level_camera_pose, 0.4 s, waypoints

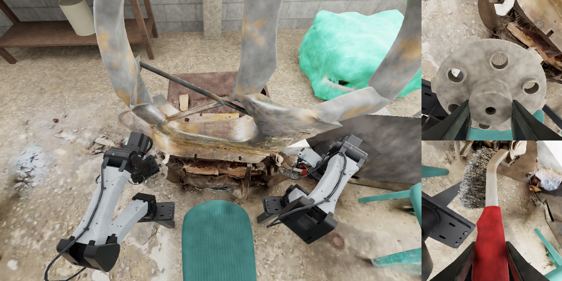R 429 722 274, 6 99 14, 71 -14 69, 31. L -247 710 274, 4 98 20, 85 -14 51, 42. Camera 1379, 0 86 52, 100 0 0
R607680319506599514571486569031 L438677319504598520585486551042

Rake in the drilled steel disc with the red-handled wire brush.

R620684313513599507589485543000 L455678317512598516595484528000
